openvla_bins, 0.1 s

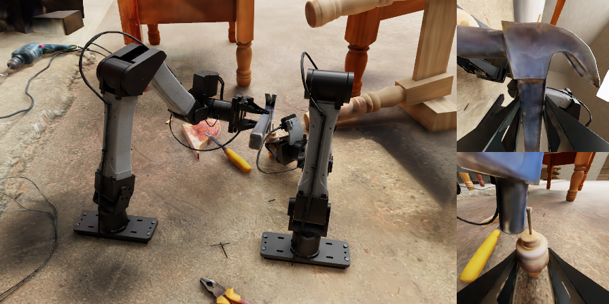R 139 -27 1166, -61 -24 76, 78 -35 51, 42. L 97 -92 1052, 96 21 -18, 13 -91 -38, 34. Camera 697, -1 -82 -57

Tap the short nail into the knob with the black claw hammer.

128 128 128 127 128 128 0 128 130 129 130 129 127 0
